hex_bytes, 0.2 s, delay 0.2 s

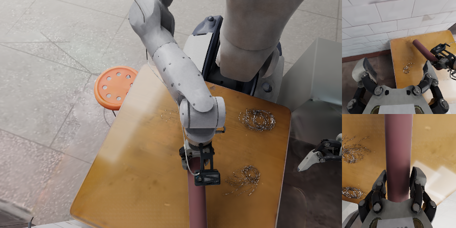R 80 715 131, 1 94 -34, -100 0 -4, 60. L 320 457 31, -39 58 -72, -88 0 48, 126. Camera 816, 0 92 39, 100 0 0

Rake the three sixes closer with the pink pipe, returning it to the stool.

842808824800800800D8A800800800800800800000
